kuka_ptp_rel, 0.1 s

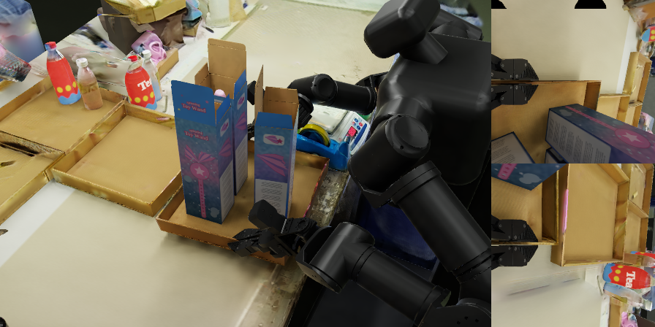R joints -20 -23 36 -116 -69 52 -64, 499 -60 68, 72 7 -69, 15 -99 6, 5. L joints 61 24 20 -153 52 33 26, 294 282 68, 76 1 -65, 15 -98 15, 5. Camera -105 940 1015, 37 -65 -67, -87 -49 0

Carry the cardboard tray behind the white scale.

R: PTP_REL {A1 -0.04, A2 0.01, A3 -0.05, A4 -0.09, A5 -0.09, A6 0.06, A7 -0.10}
R: GRIP(0.0)
L: PTP_REL {A1 0.08, A2 0.00, A3 0.17, A4 -0.11, A5 0.08, A6 0.00, A7 0.03}
L: GRIP(0.0)
